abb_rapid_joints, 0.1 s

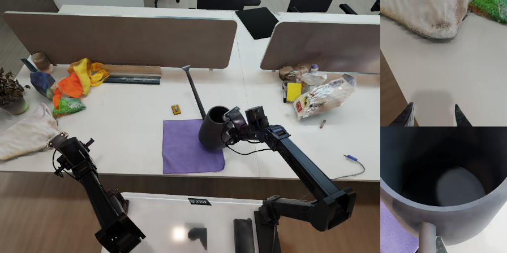R joints 23 70 61 -40 -12 -13, 296 -135 183, 45 43 -78, 67 -74 -2, 4. L joints 41 41 29 -21 -11 -9, 182 513 155, 45 69 -57, 84 -55 0, 34. Camera -151 32 926, 53 0 -85, 4 -100 2
T_ROB_R: MoveAbsJ [23.5,70.4,60.6,-40.1,-11.6,-13.3], vmax, fine, tool0;
T_ROB_R: g_MoveTo 4.1;
T_ROB_L: MoveAbsJ [40.9,41.0,28.5,-21.1,-10.9,-8.7], vmax, fine, tool0;
T_ROB_L: g_MoveTo 33.9;

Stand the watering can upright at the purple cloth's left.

T_ROB_R: MoveAbsJ [29.8,74.1,63.3,-36.0,-8.5,-10.9], vmax, fine, tool0;
T_ROB_R: g_MoveTo 0.0;
T_ROB_L: MoveAbsJ [51.5,42.3,27.7,-16.5,-2.6,-2.9], vmax, fine, tool0;
T_ROB_L: g_MoveTo 35.5;
